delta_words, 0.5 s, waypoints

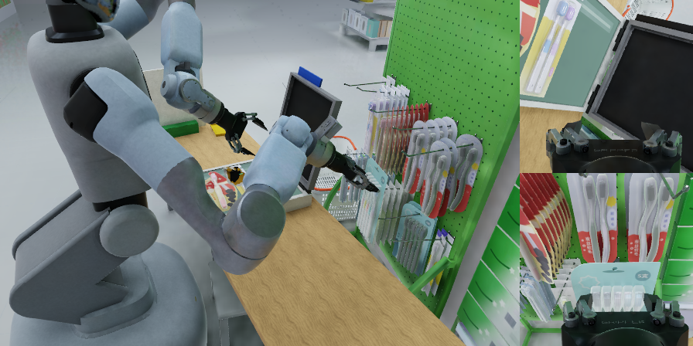R 311 590 866, 79 58 17, 20 2 -98, 70. L 5 549 1019, 70 66 28, 41 -69 60, 85. Camera 1229, 0 54 84, 100 0 0

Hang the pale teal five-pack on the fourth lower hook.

R right 16 down 182 tipnear 1 close 41 L down 1 tipaway 0 open 1
